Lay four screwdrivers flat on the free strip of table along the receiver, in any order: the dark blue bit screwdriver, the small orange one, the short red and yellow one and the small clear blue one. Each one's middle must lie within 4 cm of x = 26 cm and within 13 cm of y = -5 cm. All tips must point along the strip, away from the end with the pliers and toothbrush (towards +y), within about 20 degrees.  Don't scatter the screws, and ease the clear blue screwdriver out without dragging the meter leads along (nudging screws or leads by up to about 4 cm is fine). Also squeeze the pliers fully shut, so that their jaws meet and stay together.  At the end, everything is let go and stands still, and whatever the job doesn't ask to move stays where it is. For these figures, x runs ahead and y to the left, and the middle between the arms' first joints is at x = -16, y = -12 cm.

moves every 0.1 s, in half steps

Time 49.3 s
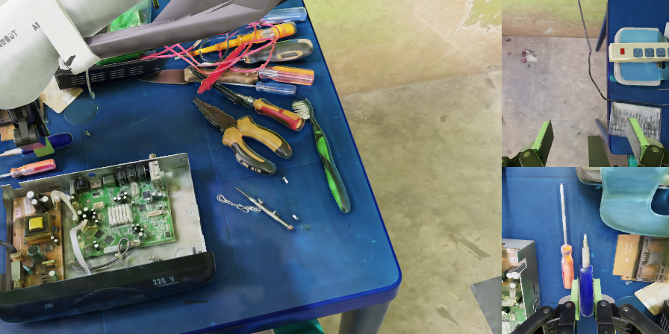C557 R427672366500600496469504595018e531554340 L330579319489588546596497528087e388534181

R489520516511498497490
R490518512509498498490
R493514509507502498490
R496508507
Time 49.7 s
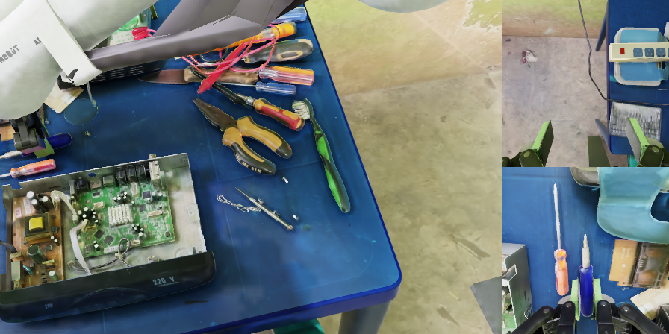C557 R426674367501600499468501595018e530556340 L330579319489588546596497528087e388534181

R498502506
R501496502
R504494501
R506496500
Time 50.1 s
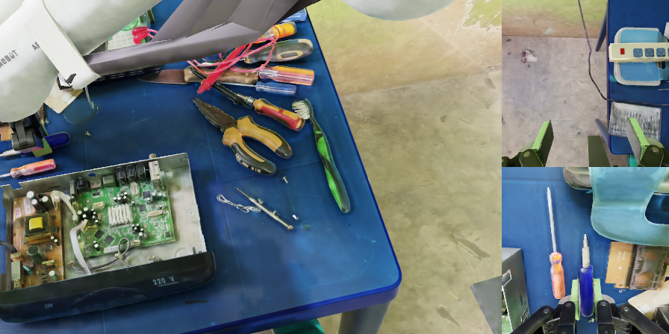C557 R425675368501600500469500595018e529557340 L330579319489588546596497528087e388534181

R506496500
R507496498
R507496498
R507496498
R507496498
R507496498
R507496498
R505496497
R504496499
R504496499
R502496499
R502498499
R503500497
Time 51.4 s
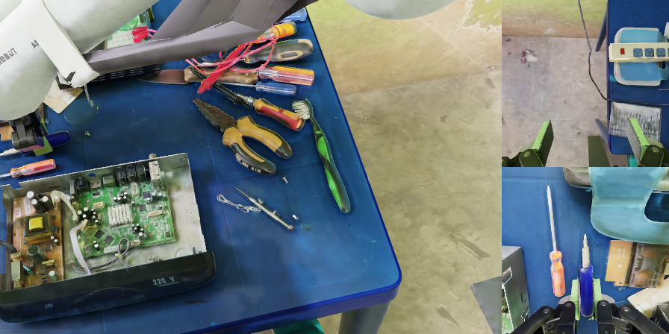C557 R425674368501600500469500595018e529557340 L330579319489588546596497528087e388534181

R503500497
hold
hold
R500500500499500502514
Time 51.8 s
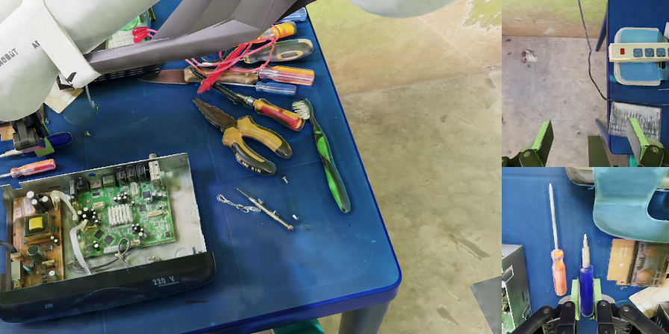C557 R426674368502600500469500595018e529557339 L330579319489588546596497528087e388534181

R500500500499500502514
R498500501499500502514
R498500501499500502507
R496502501
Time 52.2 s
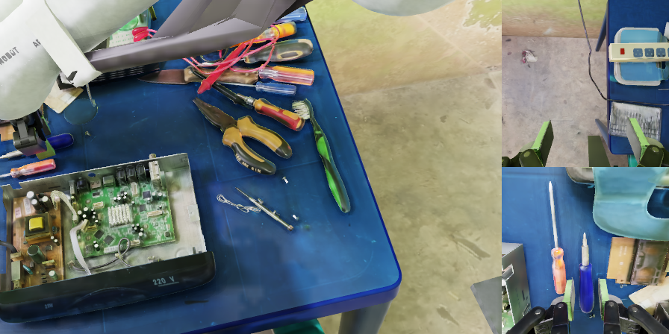C557 R426674368502600500469500595032e529556339 L330579319489588546596497528087e388534181

R496502499
R496502499
R496502499
R496502499
hold
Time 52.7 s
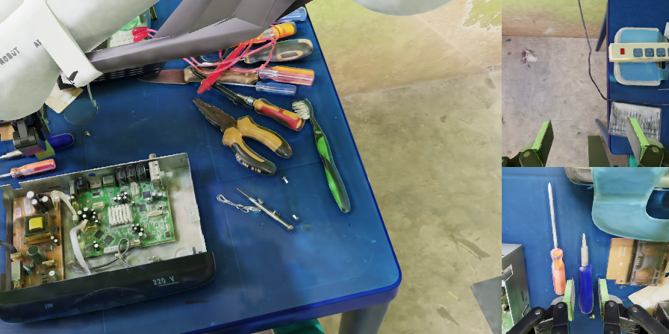C557 R426674368501600500469500595032e530556340 L330579319489588546596497528087e388534181

hold
R499482498
R498462499
R516436502500504500500
R534414505498508499500
R568430508499518498500
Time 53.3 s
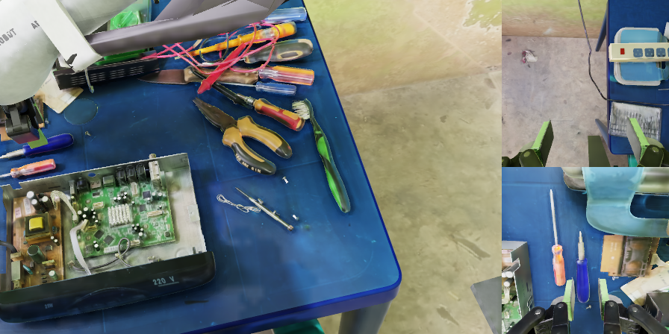C557 R426667369499600501471499596032e532552340 L330579319489588546596497528087e388534181

R595452510497526495500
R614478509495530495500
R589492502497524497500
R586498503496524499500
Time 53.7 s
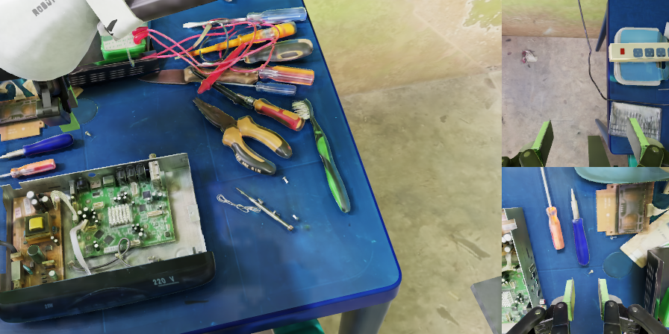C557 R439663372501600501482499598032e539542340 L330579319489588546596497528087e388534181

R586496503498526501500
R593494509498530501500
R575490508498524501500
R580486512498526499500
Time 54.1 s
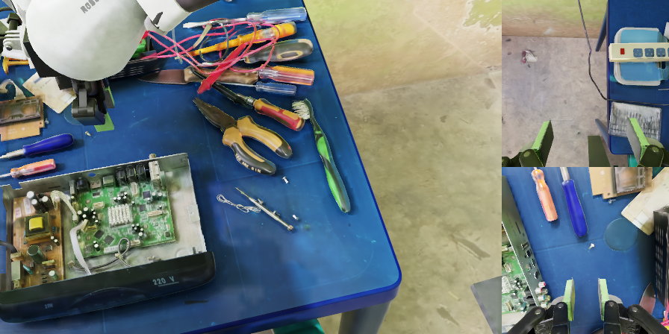C557 R450664373501600500493500600032e545535339 L330579319489588546596497528087e388534181

R582486512500528500500
R591486515499532502500
R572488511499524502500
R577486513499526502500
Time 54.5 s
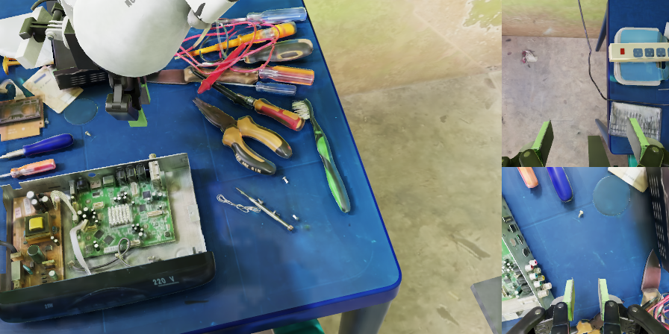C557 R461664375502600500504500600032e550530338 L330579319489588546596497528087e388534181

R579486515499528502500
R588486518499532502500
R569486515499526502500
R570484515499526502500
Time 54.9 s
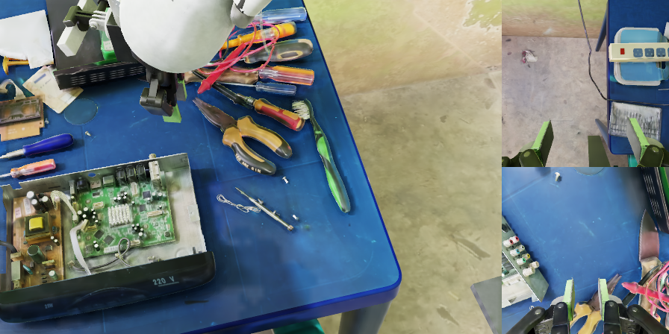C557 R474664377502600500517500599032e555525337 L330579319489588546596497528087e388534181

R574482516499528504500
R584484519499532504500
R566484516499526504500
R570482517499526502500
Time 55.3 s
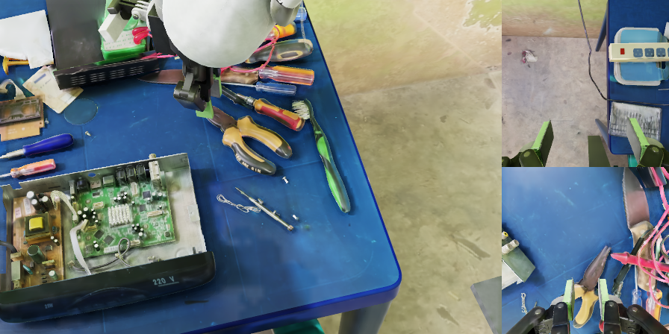C557 R486664379502600499529500596032e561522335 L330579319489588546596497528087e388534181

R572482518501528502500
R576482519501530502500
R562482517501526504500
R554486515501524504500
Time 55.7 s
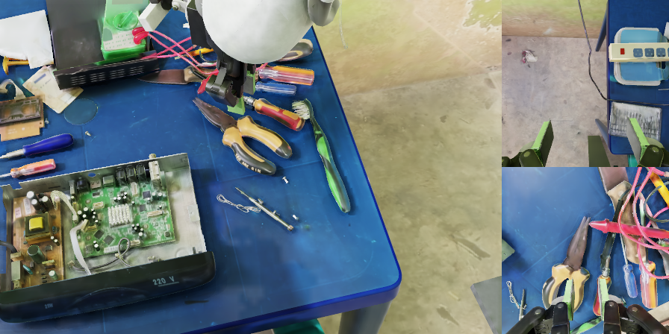C557 R497664381502600499540500592032e565519333 L330579319489588546596497528087e388534181

R544490514501520504500
R537494514499520504500
R532496513499518504500
R525494515501516504500
